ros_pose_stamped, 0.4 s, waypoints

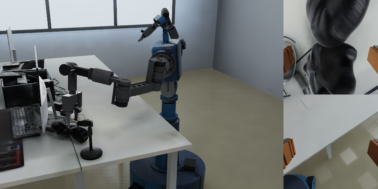R 326 -490 380, 71 1 -70, -1 -100 -3, 68. L 452 591 115, 2 14 -99, 11 98 14, 68. Base. Head 24 41. Camera -267 1974 818, 22 -91 -34, -97 -23 0
right_pose: {position: {x: 0.3258, y: -0.4901, z: 0.3798}, orientation: {x: -0.923, y: 0.012, z: -0.384, w: 0.012}}
right_gripper: {position: 0.0680}
left_pose: {position: {x: 0.4523, y: 0.5914, z: 0.1148}, orientation: {x: 0.056, y: 0.996, z: 0.070, w: 0.007}}
left_gripper: {position: 0.0680}
base: {forward: 0.0000, left: 0.0000, turn_left: 0.000}
head: {pan: 0.420, tilt: 0.715}

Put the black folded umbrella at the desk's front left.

right_pose: {position: {x: 0.3258, y: -0.4901, z: 0.3798}, orientation: {x: -0.923, y: 0.011, z: -0.384, w: 0.012}}
left_pose: {position: {x: 0.4532, y: 0.5987, z: 0.0583}, orientation: {x: 0.059, y: 0.996, z: 0.070, w: 0.007}}
base: {forward: 0.0000, left: 0.0000, turn_left: -0.001}
head: {pan: 0.418, tilt: 0.715}
